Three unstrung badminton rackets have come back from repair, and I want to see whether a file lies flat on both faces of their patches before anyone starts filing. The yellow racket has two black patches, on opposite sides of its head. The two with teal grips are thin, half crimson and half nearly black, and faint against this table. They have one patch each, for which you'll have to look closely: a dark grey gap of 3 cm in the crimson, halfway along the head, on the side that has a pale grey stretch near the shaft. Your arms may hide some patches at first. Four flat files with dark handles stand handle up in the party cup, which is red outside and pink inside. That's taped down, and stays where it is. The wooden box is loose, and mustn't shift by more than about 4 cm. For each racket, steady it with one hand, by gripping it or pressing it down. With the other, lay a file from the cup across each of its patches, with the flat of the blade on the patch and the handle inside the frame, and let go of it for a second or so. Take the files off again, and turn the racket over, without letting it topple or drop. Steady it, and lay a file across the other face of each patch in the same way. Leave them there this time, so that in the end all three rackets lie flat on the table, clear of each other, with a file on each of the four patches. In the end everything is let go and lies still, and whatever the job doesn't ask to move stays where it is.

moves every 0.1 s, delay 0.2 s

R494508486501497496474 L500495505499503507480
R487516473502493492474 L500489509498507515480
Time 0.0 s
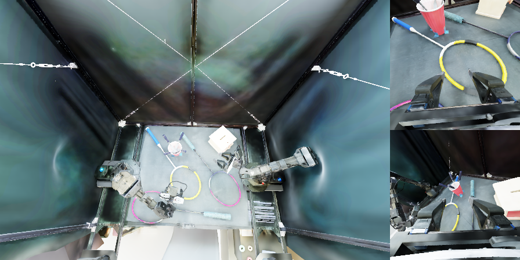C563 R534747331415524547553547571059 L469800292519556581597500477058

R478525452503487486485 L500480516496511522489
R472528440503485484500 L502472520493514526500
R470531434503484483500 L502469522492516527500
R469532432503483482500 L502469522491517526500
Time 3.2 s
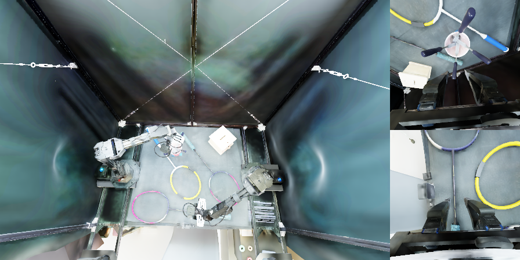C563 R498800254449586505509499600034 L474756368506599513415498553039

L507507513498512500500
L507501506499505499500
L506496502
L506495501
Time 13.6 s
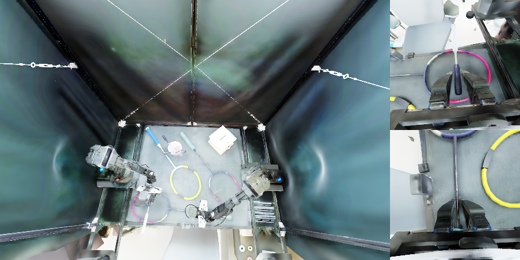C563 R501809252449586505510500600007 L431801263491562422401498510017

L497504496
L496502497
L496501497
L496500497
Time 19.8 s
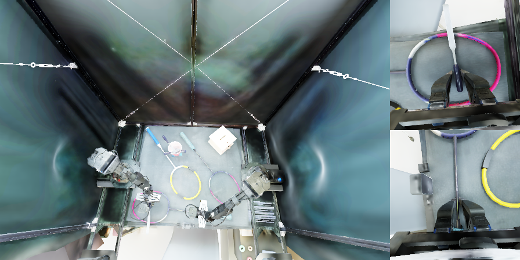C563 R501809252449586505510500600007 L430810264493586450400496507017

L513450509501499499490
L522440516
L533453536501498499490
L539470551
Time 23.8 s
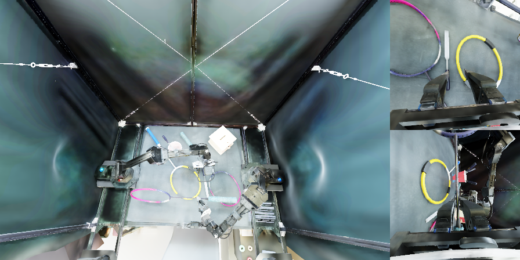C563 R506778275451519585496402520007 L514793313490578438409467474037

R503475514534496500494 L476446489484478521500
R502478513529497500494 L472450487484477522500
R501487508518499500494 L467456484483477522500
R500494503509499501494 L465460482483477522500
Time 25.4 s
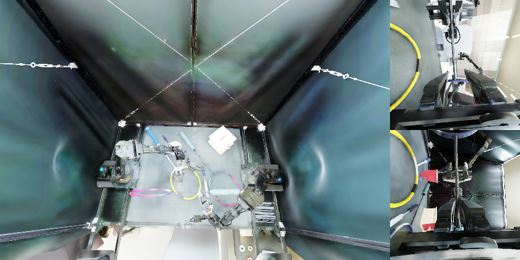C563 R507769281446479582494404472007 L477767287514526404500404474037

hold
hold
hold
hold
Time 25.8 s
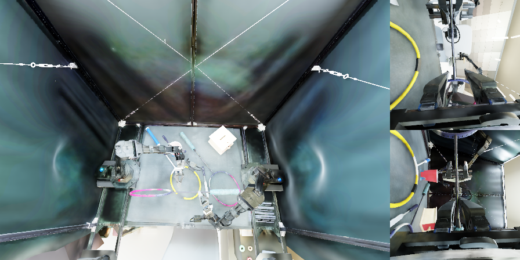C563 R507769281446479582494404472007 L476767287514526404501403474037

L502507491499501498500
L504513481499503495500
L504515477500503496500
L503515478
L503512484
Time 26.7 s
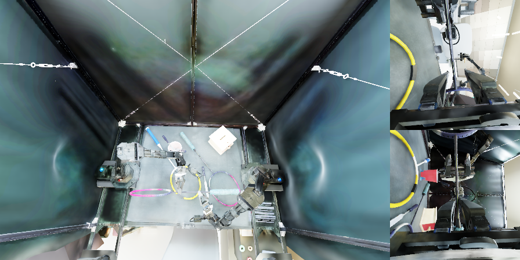C563 R507769281446479582494404472007 L478770277513524404496403475037

L500507500
L501507500
L500508500
L500505500500500501463
L500504500500500501463
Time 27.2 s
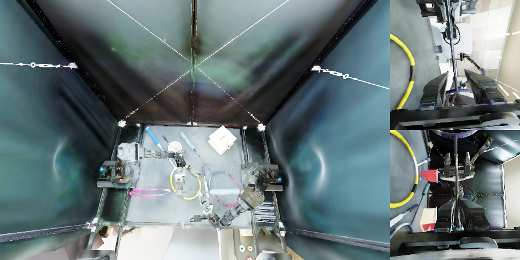C563 R507769281446479582494404472007 L478771277513524404496403475037

L500502500500500500477
hold
hold
hold
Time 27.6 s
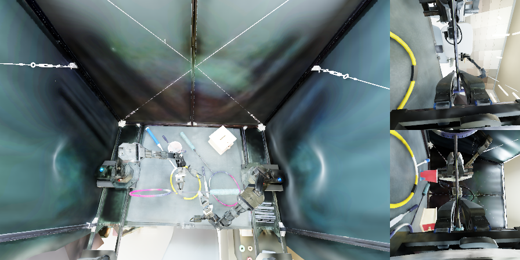C563 R507769281446479582495404472007 L478772277513525404497403475005

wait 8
R500500500500500500526
R500500500500500500526
R500500499500500500519
hold
hold
hold
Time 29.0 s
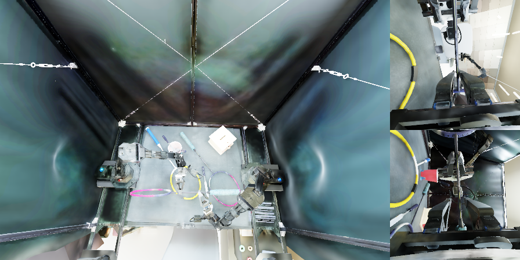C563 R507769281447479582494404472032 L478772277513524404496403475005

hold
hold
hold
hold
hold
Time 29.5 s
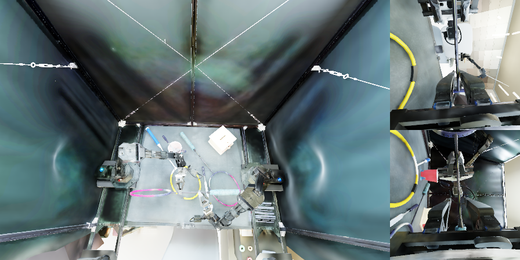C563 R507769281447479582494404472032 L478772277513524404496403475005

R509503488
R517506476
R522497468489496500527
R523487465478491501527
R517475474469492503515 L498507495508500500496
R512469483464494504500 L497513489516501499496
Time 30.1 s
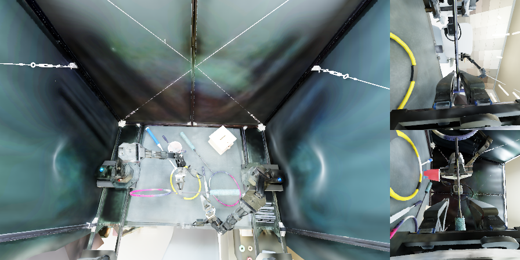C563 R513769271443491582495401486057 L478772277513526404497404474005

R507469492463497504500 L495520481526502497496
R504469495462498504500 L493525476533503497496
R505470488462497504500 L492529475537503496496
R507472483462495504500 L492529476538503495496
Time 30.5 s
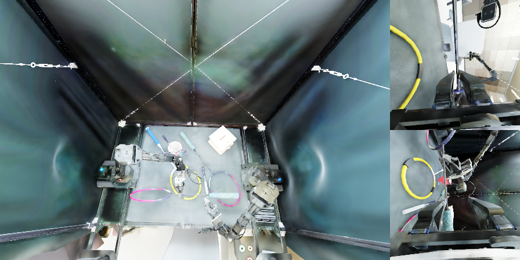C563 R516760268441519578498402522058 L476779272511549414496414450005

R510488477462495501500 L493530477538504495496
R512504471463494497500 L495529478538504494496
R512524470464496493500 L499528480538505493496
R513535471464499490500 L502527481537505492496
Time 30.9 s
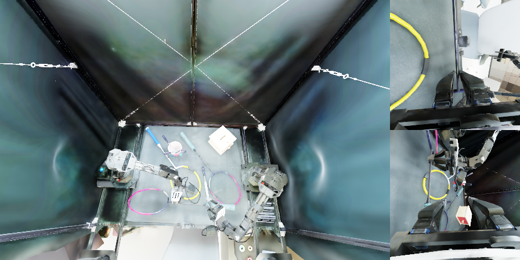C563 R518756262438549561498421561058 L471791263508583445494445417005

R513544475465503488500 L504531484536505493496
R511547480466507488500 L505534487535506493496
R509548484467511488500 L507532493523505494496
R508548485468513487500 L509529498511503496496
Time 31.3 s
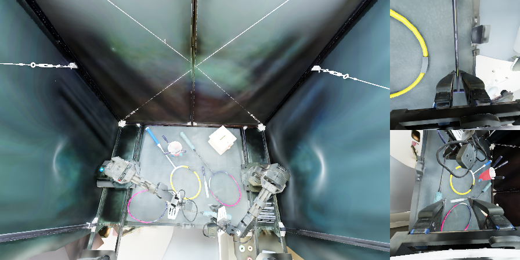C563 R522770253447577536491453588058 L469801257511598485489486402005

R508546484469516488500 L511523501503501497496
R508548485471518488500 L512518502
R507546489479516489500 L510511502
R506543493487512490500 L508506503
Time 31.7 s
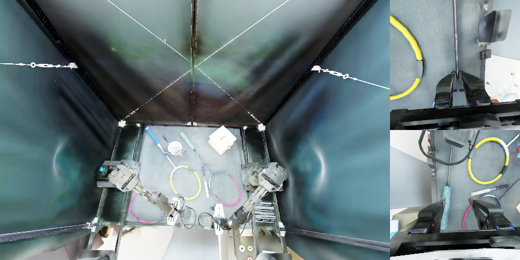C563 R525788247465593510508493599058 L469809255513599493485495401005

R504527496493507494500 L507503503
R503514498497503497500 L506503504
R502506500 L506503503
R501505501 L506503504
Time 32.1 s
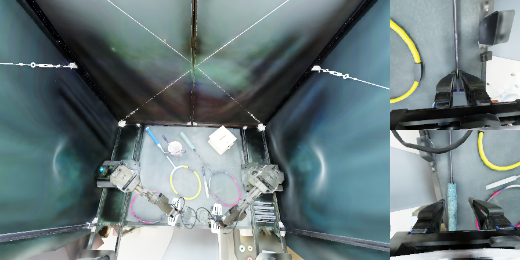C563 R526796246471596504515500599058 L469810255513599493485495401005

R501504500 L505502503500499499519
R501504501 L504501502500499499519
R501503500 L502501501500499500513
hold
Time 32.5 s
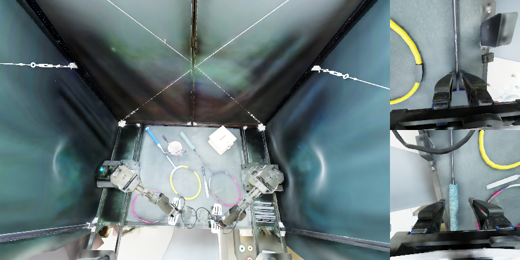C563 R526796246472596504516500599058 L471811256514599494485496401021

hold
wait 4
L500484502
L500469506
L500448519499500498516
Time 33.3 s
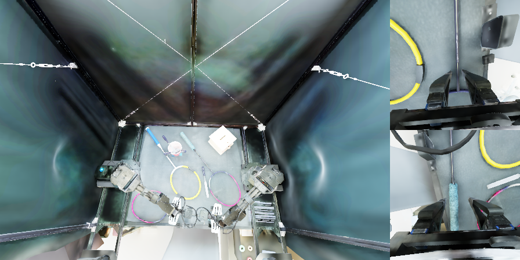C563 R526797246472596504516501599058 L470810257513599494486496401022

L499436532499501498516
L495436547499501498509
L490442555
L488446558501501501500
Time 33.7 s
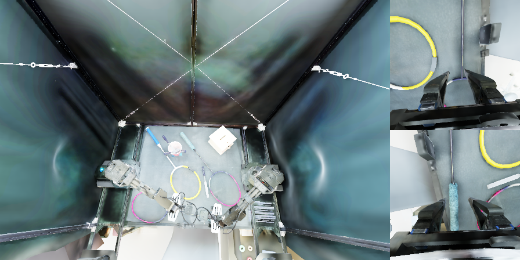C563 R526797246472596504516501599058 L470789269514599493486495401038

L487448558501502502500
L486451559502507505500
L486452558503510506500
L488453561503512507500
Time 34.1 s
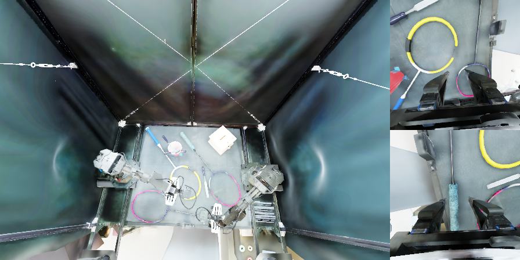C563 R526797246472596504516501599058 L467774287511599495482497402038

L490454561503512507500
L490462566504512507500
L488468568504513507500
L488479571504513507500
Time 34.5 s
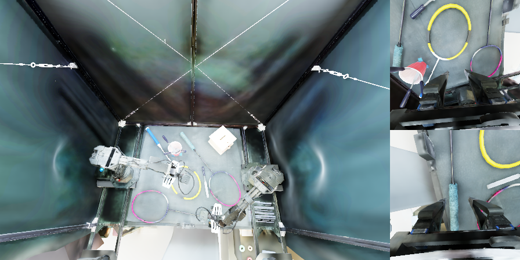C563 R526797246472596504516501599058 L463758313499600499464499407038

L488485573504513507500
L488493574504512507500
L488500574504512508500
L488507574504512509500
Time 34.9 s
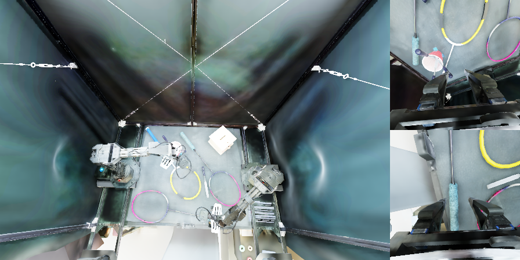C563 R526797246472596504516501599058 L460753336493600504451500413038

L489510574504513509500
L490515561504511507500
L491518548503508506500
L495513525502505503500
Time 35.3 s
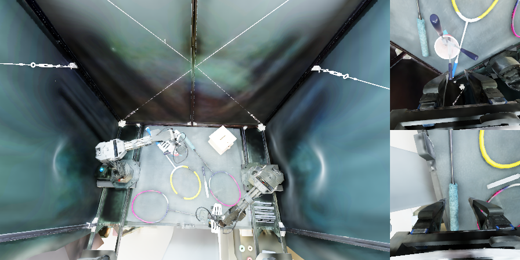C563 R526797246472596504516501599058 L456756365483598512438499422038

L497508509500503502500
L499505500
L498505498
L498505498
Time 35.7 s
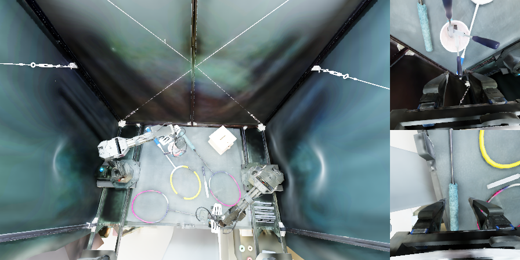C563 R526797246472596504516501599058 L456758369483598514436500423038

L498505498
L498504498
L499503499
L499502499
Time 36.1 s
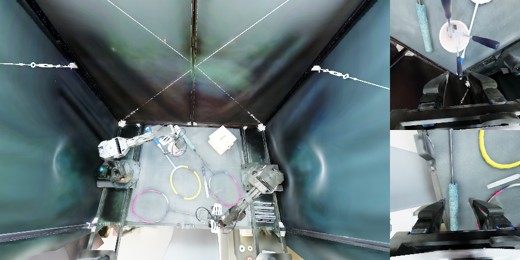C563 R526797246472596504516501599058 L456758369483598514435499424038

hold
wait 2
R498511495 L495511500500497501500
R496522489500502500500 L490521501500495500500
R496524489 L487531503500495500500
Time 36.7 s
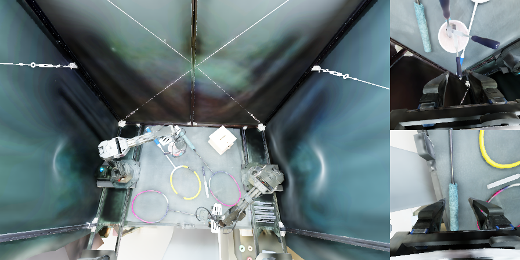C563 R526800246473596505517500599058 L454761369481597513436498424038

R497520490 L486536507501495499500
R499516492 L490529507501497499500
R499513493 L494521506
R500508494 L495516504
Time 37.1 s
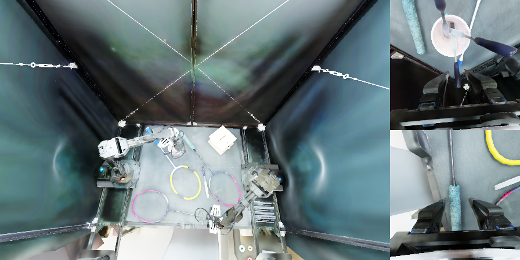C563 R524807245473596505519500598058 L451772370481597512438498421038

R502504496 L496514504
R502501496 L497509504
R503501496 L498504503
R503501497 L499501502
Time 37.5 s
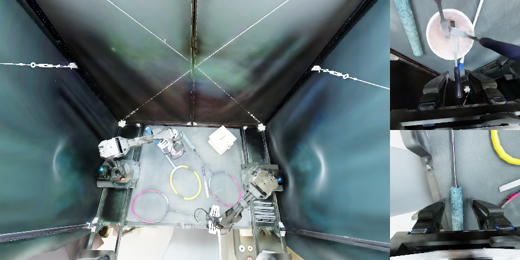C563 R524808245472596505519500598058 L450776371481597512438498422038

R502500497 L499500502
R502500497500499500460 L499500502500498500462
R502500499500499500460 L499500502500499500462
R501500499500500500460 L499500501500499500476
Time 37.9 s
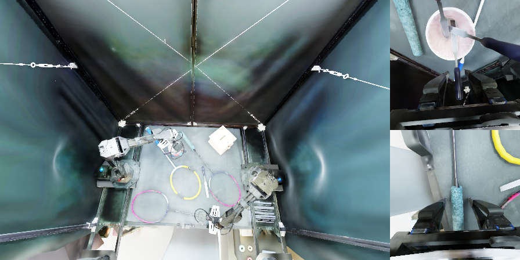C563 R524808244472596505518500598045 L450777371481597512439498421024

R500500501500500500474 L499499501500499500485
R500500500500500500473 L501499500500500499485
R500500500500500500473 L500500501500499500485
hold
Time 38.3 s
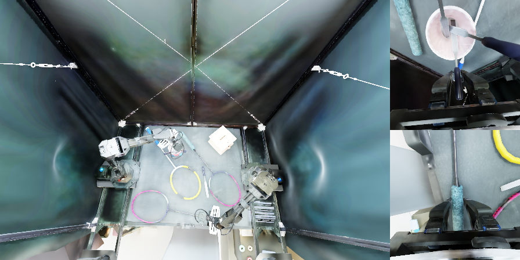C563 R525808244472596505518501598028 L449777371481597512440498420015

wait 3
L494488505
L490477510
L484467515
L482461518
L480451519
L481444519
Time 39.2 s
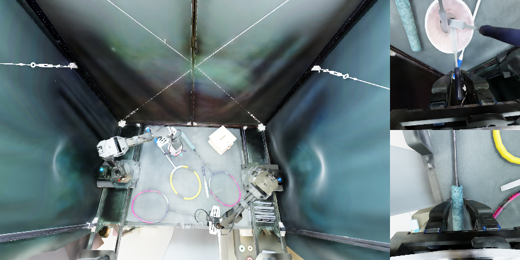C563 R525808244472596505518500598028 L444768375479597511440496420015

L482434516503501496490
L483428513504501494490
L493439488509492489490
L503454463513484485490
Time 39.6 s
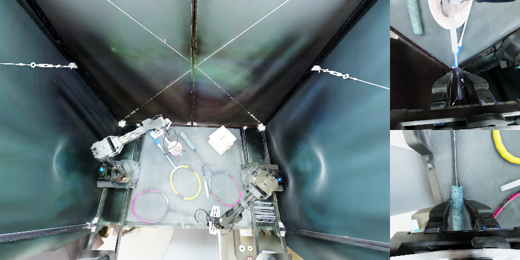C563 R525808244472596505518500598028 L437748381482597513443500418015

L514472441513480482490
L518487427510480482490
L517496424507480481490
L516499424505481481490
